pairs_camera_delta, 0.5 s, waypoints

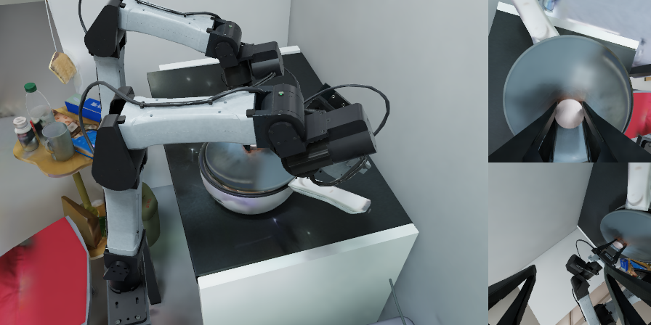R 126 -79 787, 25 -39 89, -58 67 46, 98. L 23 -48 1029, 23 89 39, -83 39 -40, 35. Camera 852, 1 -71 -70

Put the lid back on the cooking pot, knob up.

R: position x=+0 y=+0 z=+0 rotation rx=-0.1 ry=+0.0 rz=+0.0 | L: position x=-8 y=+6 z=+10 rotation rx=+0.0 ry=-1.3 rz=+1.4 grip=-18
